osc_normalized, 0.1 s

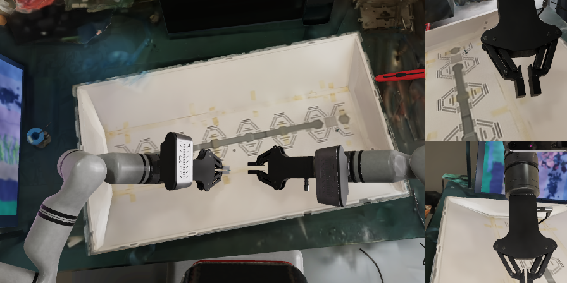R 276 -35 112, 8 85 -52, 99 1 16, 9. L 279 29 71, 10 -71 -69, -98 6 -20, 3. Camera 152 14 867, 24 5 -97, 0 -100 -5

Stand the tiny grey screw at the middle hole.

[-0.003, 0.017, -0.026, 0.000, 0.004, -0.005, 0.75, 0.000, -0.013, -0.003, -0.011, 0.012, 0.012, 0.98]
